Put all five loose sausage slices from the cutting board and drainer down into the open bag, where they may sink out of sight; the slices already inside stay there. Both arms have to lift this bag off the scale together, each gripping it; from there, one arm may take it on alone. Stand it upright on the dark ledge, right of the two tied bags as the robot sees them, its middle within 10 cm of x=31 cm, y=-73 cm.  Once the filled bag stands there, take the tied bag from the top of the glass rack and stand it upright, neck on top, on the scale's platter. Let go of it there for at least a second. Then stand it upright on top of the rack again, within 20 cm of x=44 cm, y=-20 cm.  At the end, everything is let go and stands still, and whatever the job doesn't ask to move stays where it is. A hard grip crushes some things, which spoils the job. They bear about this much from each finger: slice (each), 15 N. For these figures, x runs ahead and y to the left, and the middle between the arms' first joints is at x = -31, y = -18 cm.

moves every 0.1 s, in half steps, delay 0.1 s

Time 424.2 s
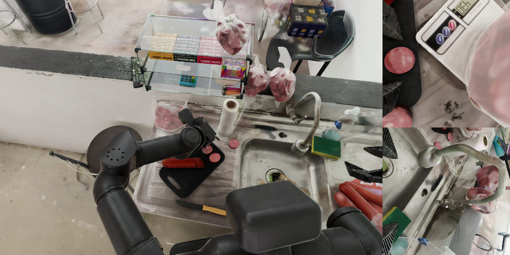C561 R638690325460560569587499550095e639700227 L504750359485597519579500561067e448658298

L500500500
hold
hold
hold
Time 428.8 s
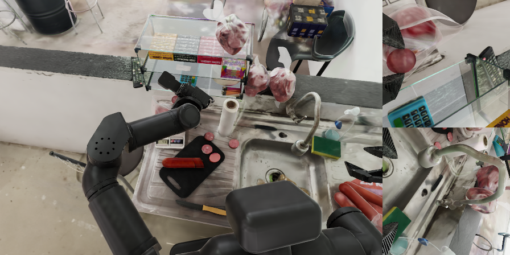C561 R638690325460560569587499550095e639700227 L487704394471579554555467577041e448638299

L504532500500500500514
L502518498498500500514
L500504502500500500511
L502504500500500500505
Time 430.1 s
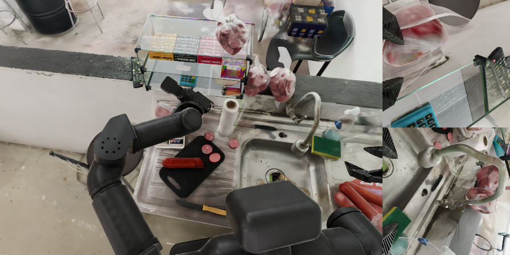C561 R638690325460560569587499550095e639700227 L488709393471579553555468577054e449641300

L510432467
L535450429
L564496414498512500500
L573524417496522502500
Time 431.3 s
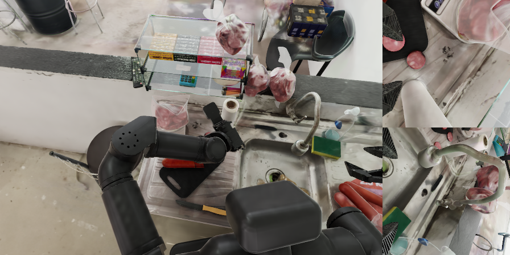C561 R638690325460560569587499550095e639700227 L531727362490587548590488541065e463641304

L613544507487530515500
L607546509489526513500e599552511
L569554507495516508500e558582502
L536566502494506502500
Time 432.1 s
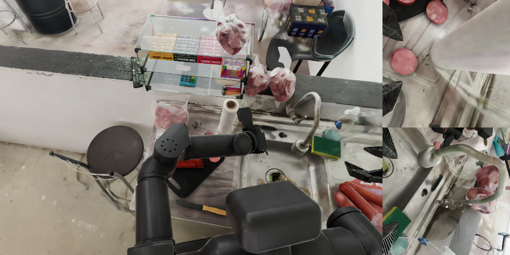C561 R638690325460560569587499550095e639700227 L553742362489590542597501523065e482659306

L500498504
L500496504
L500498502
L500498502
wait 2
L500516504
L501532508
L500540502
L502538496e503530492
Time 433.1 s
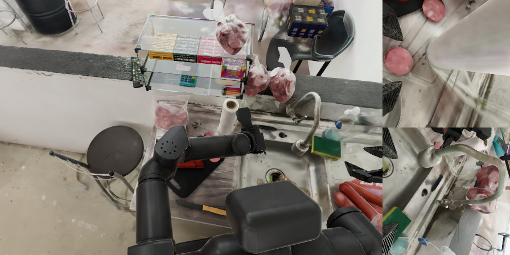C561 R638690325460560569587499550095e639700227 L552745364490589544597500523065e482663306

L502524494498500498495e502514496
L502514494498500498495e500500500
L498502500500500500491
L500502500500500500491
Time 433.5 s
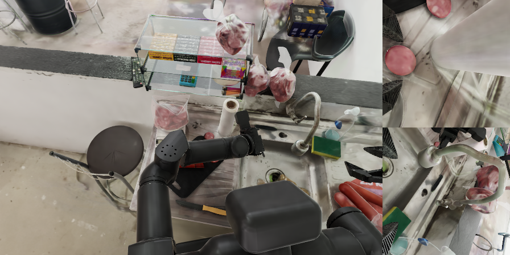C561 R638690325460560569587499550095e639700227 L553749364491590542597499523061e482667304

L500502500500500500491
L500502500500500500491
L500502500500500500491
L498502500500500500493
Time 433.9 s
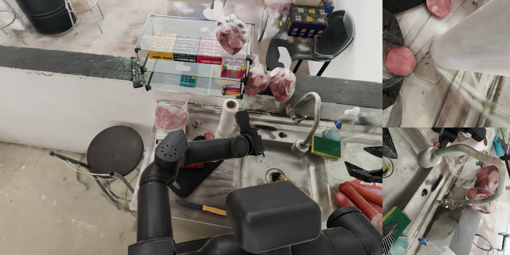C561 R638690325460560569587499550095e639700227 L553749364491590543597499523050e482667304

L500502498
L500502498
hold
L496466498
L492430497
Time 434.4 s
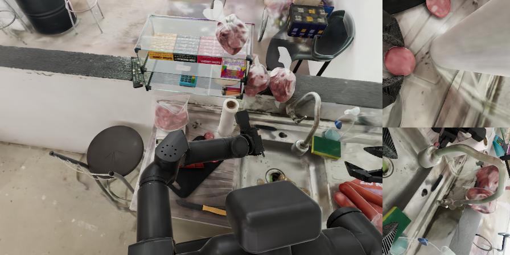C561 R638690325460560569587499550095e639700227 L552749363490590542597500523048e480666304

L462408499510496493500
L431410491515492487500
L405426482515490485500
L402430478517490485500
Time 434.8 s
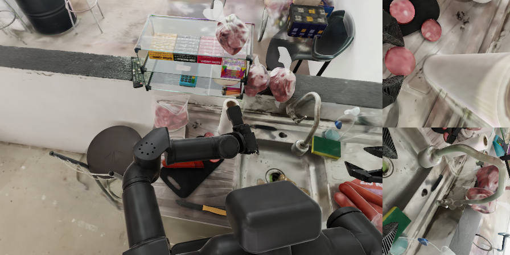C561 R638690325460560569587499550095e639700227 L542733362493588548596493527048e466662303

L397432487517484485500
L398430499517478485500e401466458
L401426523513466487500e436460472
L406426538511458491500
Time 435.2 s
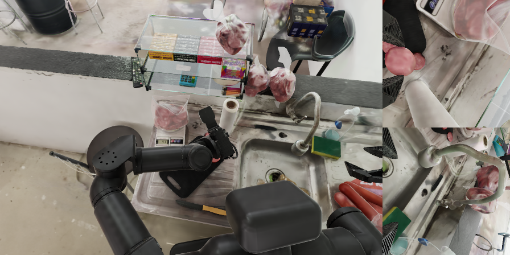C561 R638690325460560569587499550095e639700227 L518718361493582557588478542048e444657296

L419428553509454491500
L426432559507452491500
L429436571507452491500e515454515
L431440575506456494500e519446517
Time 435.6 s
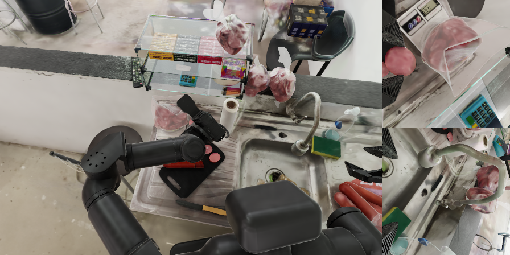C561 R638690325460560569587499550095e639700227 L503708370480581556570472566048e442653295

L431450585506470498500
L436466590506482498500
L447482578502490500500
L462488565e513474507
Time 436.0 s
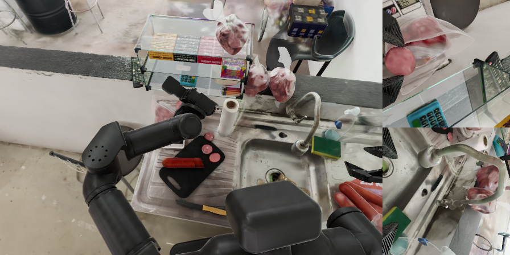C561 R638690325460560569587499550095e639700227 L490701387471580553556469577048e444646297

L482492535e508476505
L491488513
L502494502
L504496502
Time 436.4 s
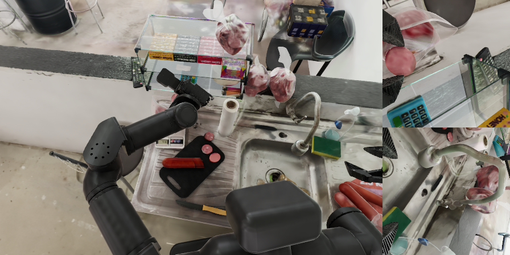C561 R638690325460560569587499550095e639700227 L486700393471580553555468578048e446644298

L502496502
hold
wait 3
L504520500502500498500
L510542499502502498500
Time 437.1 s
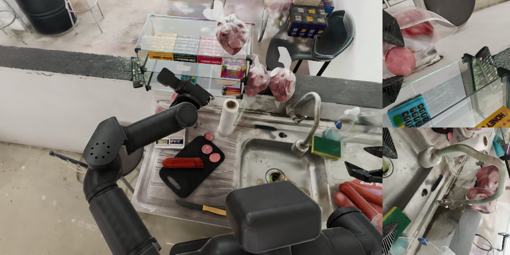C561 R638690325460560569587499550095e639700227 L486699393471579554555468577048e446644298

L510556495
L510554497
L506534500500500500508e508498503
L502518498500500500508e504486502
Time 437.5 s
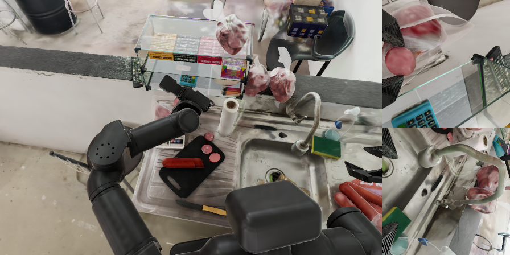C561 R638690325460560569587499550095e639700227 L488708393472579554555467577048e447647299

L498498500502500502506
hold
hold
hold
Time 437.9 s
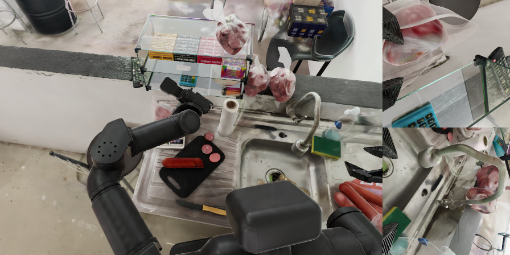C561 R638690325460560569587499550095e639700227 L488709393472579555555466576055e447646299

hold
L496468498
L492436497
L512436463
L535456426
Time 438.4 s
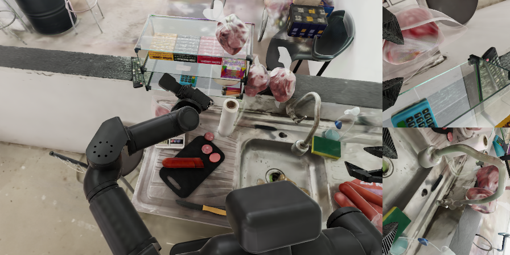C561 R638690325460560569587499550095e639700227 L487702391471579554555467577055e446642298

L543504425495516508500
L532534444489528519500e500468498
L512554469484534527507e506466500
L502552496486540531507
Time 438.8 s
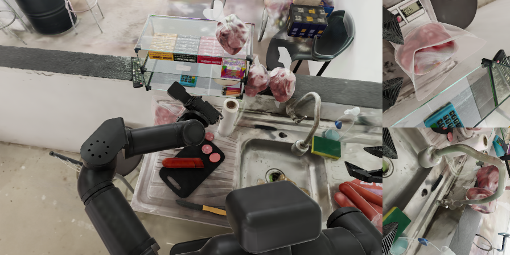C561 R638690325460560569587499550095e639700227 L495705378472580554567476570055e445638297

L504556504486538527508
L514560501486540525505
L538556495487544521500
L551556491487544519500e535490516
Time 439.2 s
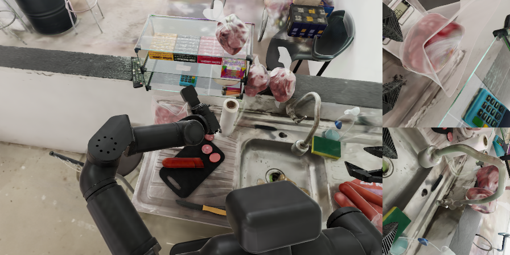C561 R638690325460560569587499550095e639700227 L498717378473580554588498548063e448636299

L573554485489546515500e541496519
L585552482489548511500
L589556478488546507500
L587560478488544507500
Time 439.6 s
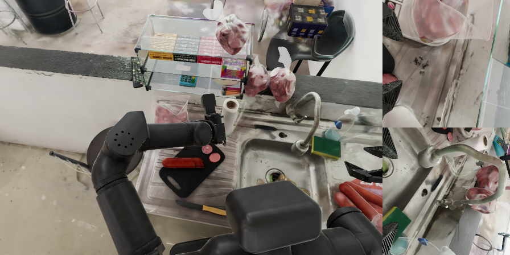C561 R638690325460560569587499550095e639700227 L514728375484582555599509515064e455636302

L553566484492528505500e527548512
L524568494496512502500e511562507
L505548492
L506518494
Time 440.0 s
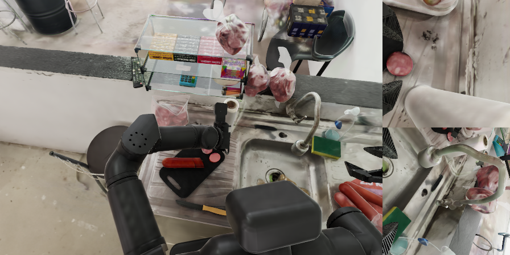C561 R638690325460560569587499550095e639700227 L523741372491585553599512497064e461643305

L504500502
hold
hold
hold
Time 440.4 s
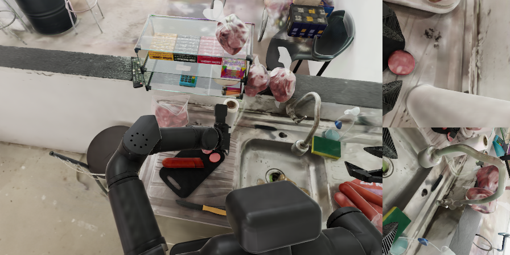C561 R638690325460560569587499550095e639700227 L523741372491585553599512497064e461645305

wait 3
L500518504
L498536506502500498500
L496542502
L496538498e498538498
L498520500500498500495e496532496
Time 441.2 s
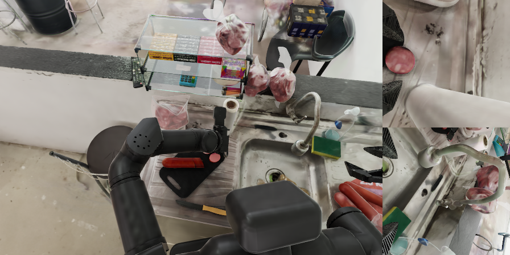C561 R638690325460560569587499550095e639700227 L524746373493584554599511496064e462648305

L498512496500498500495
L498504500500500500491
L498502500500500500491
L498502500500498500491
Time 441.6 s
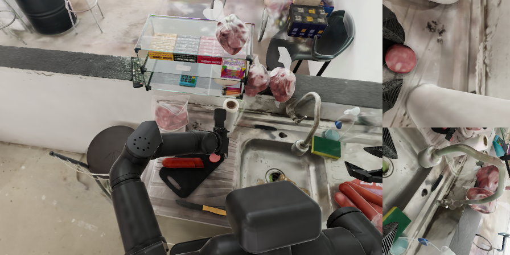C561 R638690325460560569587499550095e639700227 L524749373493584554599511496057e462652304

L498500500500498500491
L498500500500500500491
L498500500500500500493
hold
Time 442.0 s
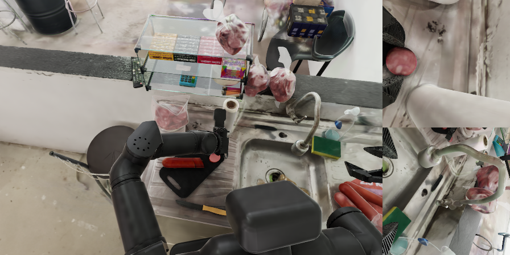C561 R638690325460560569587499550095e639700227 L524749373492584554599511497047e461652304

hold
hold
L496462500
L494426500500496498500
L477408514505478490500
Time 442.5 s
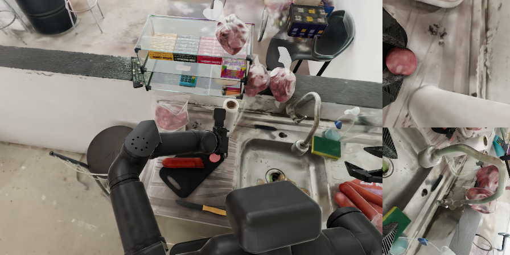C561 R638690325460560569587499550095e639700227 L523745372492585553599511498046e459650304

L459414517507464482500e445498480
L447430514505458478500e440512474
L445440512504454476500
L447442510507452478500
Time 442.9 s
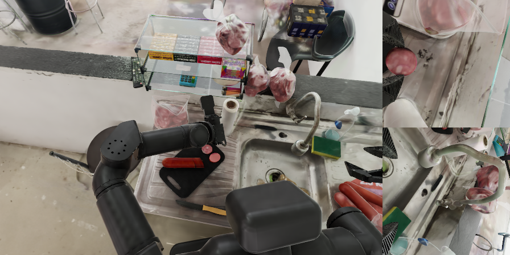C561 R638690325460560569587499550095e639700227 L513728375488584553597499524046e450648300

L451438509509454477500
L456432505511454479500
L458428505511452481500
L466424508513454481500
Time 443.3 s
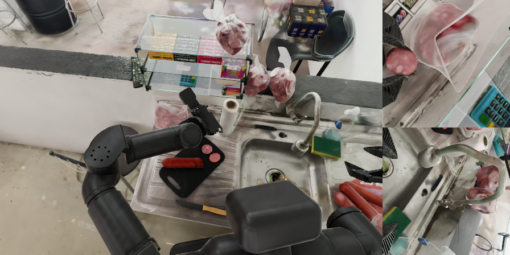C561 R638690325460560569587499550095e639700227 L502715377481583553581483556046e443648297

L465420510517454483500e504464504
L455432541513464489500e508458505
L447446572510476495500
L449470578508486495500
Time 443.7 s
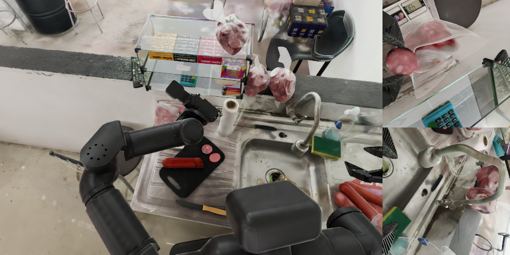C561 R638690325460560569587499550095e639700227 L493702382473580553559470575046e444643297

L462486567504496498500
L480496535e508484503
L495498510e506486504
L502494502
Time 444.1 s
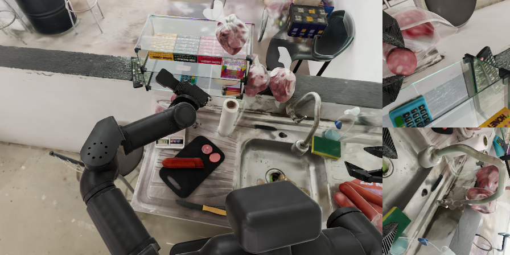C561 R638690325460560569587499550095e639700227 L486700393472580554556468577046e445641298

L504496502
L504498502
hold
hold
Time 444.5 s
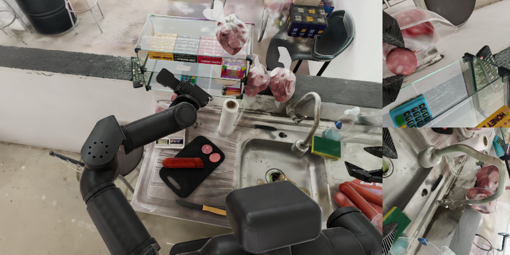C561 R638690325460560569587499550095e639700227 L486699393472580554556468576046e445641298

hold
L504520502
L508542501500502500500
L510558497
L506556498
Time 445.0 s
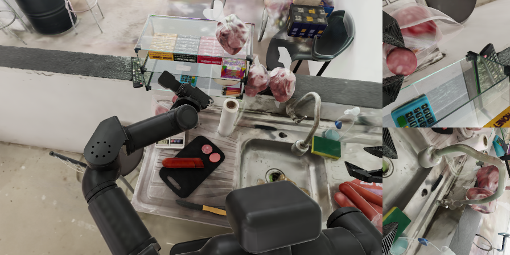C561 R638690325460560569587499550095e639700227 L488703393473579555557467576046e446642298

L504534498500500500509
L502518496500500500509e504492502
L502506498500500500507e502486502
hold
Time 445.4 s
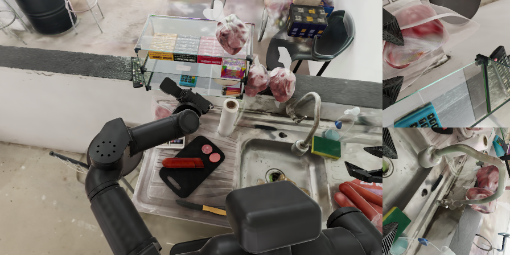C561 R638690325460560569587499550095e639700227 L488709393473579555556467576052e447644299

hold
hold
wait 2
L496470498
L492440497
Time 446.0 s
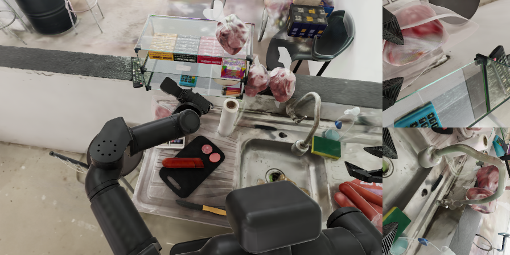C561 R638690325460560569587499550095e639700227 L488709393473579554557468576054e447643299

L508436465
L529454430
L555498420492516501500
L559528428486526503500
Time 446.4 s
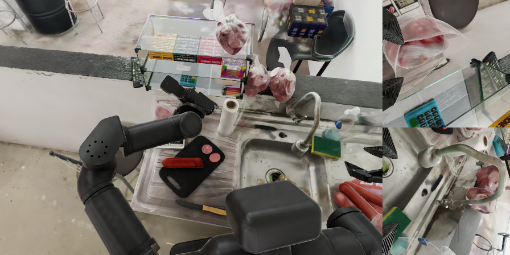C561 R638690325460560569587499550095e639700227 L492700383473580554558468575054e444638297

L553550450480534507509e504484500
L550564469476540508509e510486505
L546562471479542509510
L549568461479542509506
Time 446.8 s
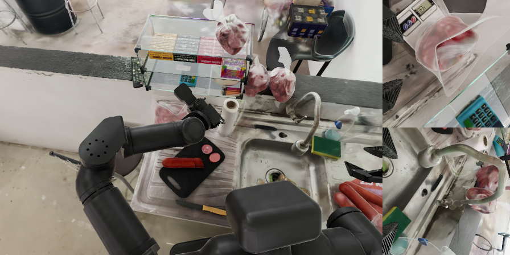C561 R638690325460560569587499550095e639700227 L503710373483586548577481561061e445636297

L554578444477542510500
L556580434479542509500
L552582434481540509500
L548584439483538509500
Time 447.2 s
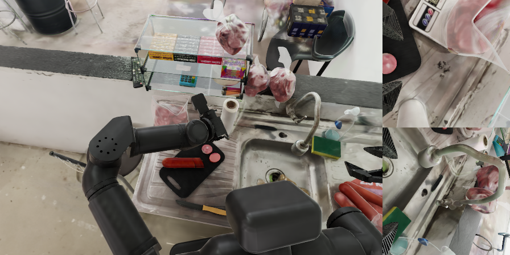C561 R638690325460560569587499550095e639700227 L515725362490592538593495536065e448639299

L530578462488522505500e519544511
L513572481494510502500e512548505
L503546490
L504516494
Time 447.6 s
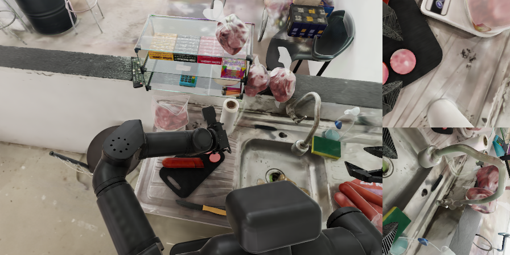C561 R638690325460560569587499550095e639700227 L520739355492594533597500523065e452645301

hold
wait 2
L500518502
L500536504502500498500
L498542500
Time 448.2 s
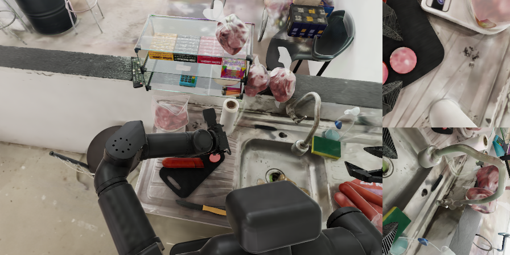C561 R638690325460560569587499550095e639700227 L520742356493594534598500522065e453647301

L498538498
L500524500500498500495
L498514498500498500495
L500504498500500500491
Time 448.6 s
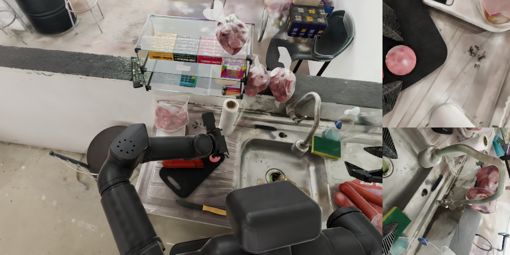C561 R638690325460560569587499550095e639700227 L520748356493594534597499523064e453650302

L500502498500500500491
L500502498500500500491
L500502500500500500491
L500502498498500500491
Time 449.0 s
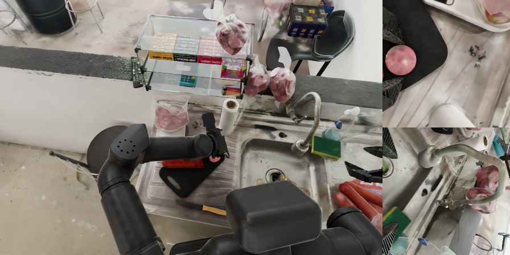C561 R638690325460560569587499550095e639700227 L520748356493594534597499523053e454651302

L500502500500500500493
L500500500
hold
hold
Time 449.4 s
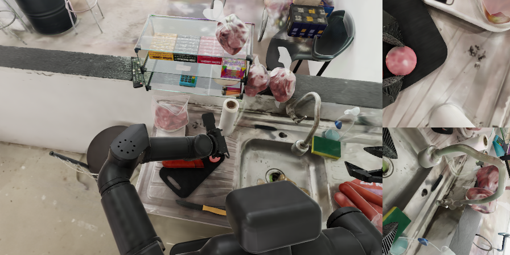C561 R638690325460560569587499550095e639700227 L520748356493594534597499523048e453650302

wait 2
L498466500
L496432502500498500500
L488414531510480497500
L479420545514466495500
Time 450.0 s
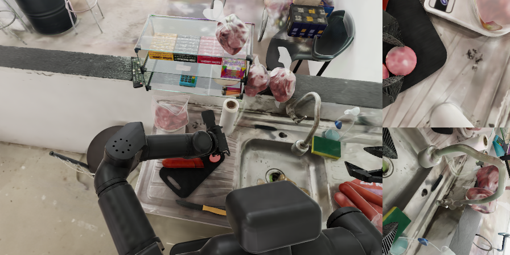C561 R638690325460560569587499550095e639700227 L518739357491593534596499529048e452647301

L471436550514458493500
L470442556516454493500
L468450554518454493500
L469452552518454493500
